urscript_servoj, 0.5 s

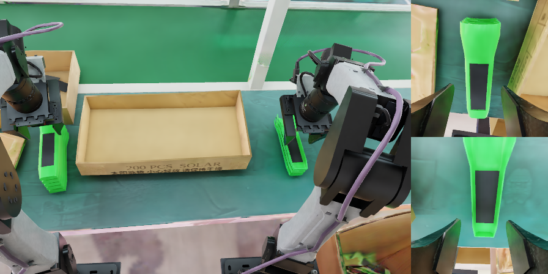R joints -20 96 68 -48 -6 -22, 302 -313 87, 26 1 -97, 5 -100 0, 60. L joints 14 90 67 -49 1 3, 302 285 115, 31 7 -95, 19 -98 -1, 61. Camera -124 3 718, 56 -11 -82, -6 -99 9
servoj([-0.3487, 1.6817, 1.1877, -0.8354, -0.1014, -0.3788]) # right
rq_move(79) # right
servoj([0.2424, 1.5680, 1.1774, -0.8592, 0.0122, 0.0554]) # left
rq_move(77) # left

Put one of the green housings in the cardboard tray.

servoj([-0.3470, 1.7301, 1.1672, -0.7621, -0.0950, -0.3697]) # right
rq_move(78) # right
servoj([0.2482, 1.5760, 1.0910, -0.7557, 0.0231, 0.0579]) # left
rq_move(80) # left
